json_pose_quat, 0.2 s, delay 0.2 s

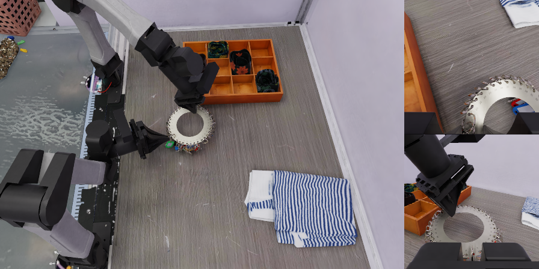R 203 15 73, 93 34 -11, 35 -93 8, 1. L 301 119 83, 53 -25 -81, -42 -91 0, 28. Camera 291 -361 832, 3 45 -89, 100 -7 0
{"right": {"position": [0.203, 0.015, 0.073], "rotation": [0.088, -0.728, -0.160, -0.661], "gripper": 0.001}, "left": {"position": [0.301, 0.119, 0.083], "rotation": [0.067, 0.930, -0.202, 0.298], "gripper": 0.028}}

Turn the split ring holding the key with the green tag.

{"right": {"position": [0.204, 0.023, 0.082], "rotation": [0.112, -0.723, -0.143, -0.666], "gripper": 0.000}, "left": {"position": [0.299, 0.124, 0.076], "rotation": [0.055, 0.933, -0.205, 0.291], "gripper": 0.000}}
